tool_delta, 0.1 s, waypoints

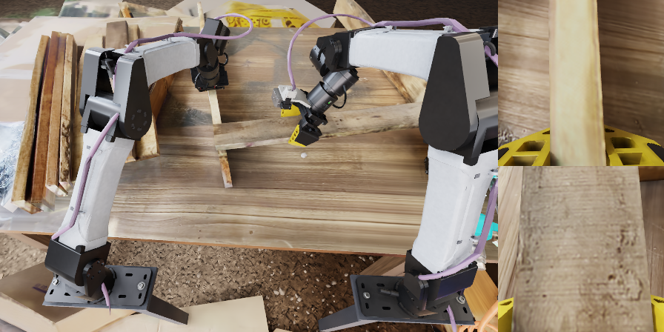R 93 457 447, -59 80 -11, -16 3 99, 75. L -131 491 681, -11 80 59, 98 0 18, 22. Camera 565, -2 81 59, 100 2 0

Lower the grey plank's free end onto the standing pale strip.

R499498508500498499460 L500500500500500501478
